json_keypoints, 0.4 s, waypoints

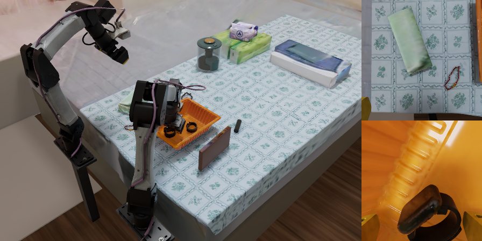R 341 41 38, 16 28 -95, 51 -85 -16, 70. L 279 272 300, 46 0 -89, 1 -100 1, 94. Camera -325 -769 943, 52 57 -64, 74 -67 0
{"right": {"points": [322.4, 7.2, 151.4, 318.1, 78.7, 45.1, 363.9, 2.4, 30.3]}, "left": {"points": [224.0, 272.8, 406.6, 279.1, 215.2, 300.2, 278.4, 329.6, 299.4]}}

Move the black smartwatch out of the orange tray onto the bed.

{"right": {"points": [323.4, 5.6, 150.9, 320.2, 75.4, 44.2, 364.0, 2.7, 30.0]}}
